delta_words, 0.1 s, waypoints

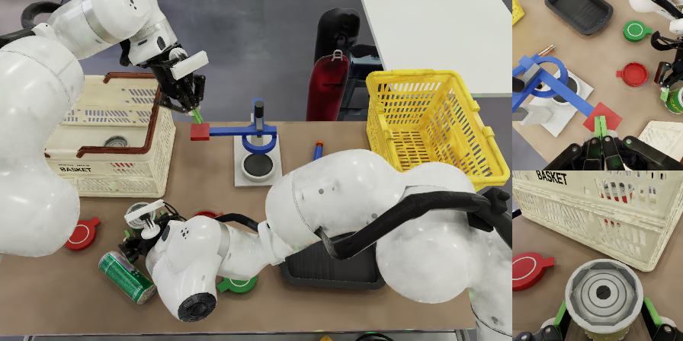R -257 840 417, -49 50 71, 83 0 56, 88. L -126 654 595, 41 82 -39, -68 -1 -73, 0. Camera 864, 1 82 57, 100 -2 0

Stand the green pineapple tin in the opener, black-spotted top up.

R down 1 tipaway 0 close 4 L right 0 tipaway 0
